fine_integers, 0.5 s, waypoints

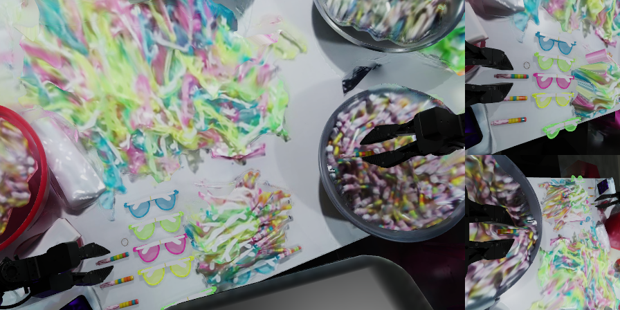R 282 -335 115, 12 59 -80, 98 -20 0, 28. L 206 289 20, 2 -44 -90, -100 -5 0, 28. Camera 152 4 959, 23 -6 -97, -26 -97 0
28224,-33526,11548,-20500,-16828,-6898,2807,20636,28877,1988,20159,-19239,4729,2800

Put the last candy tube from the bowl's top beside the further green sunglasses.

28079,-33400,10812,-20471,-16797,-6842,252,20570,28903,1981,20152,-19242,4734,2852
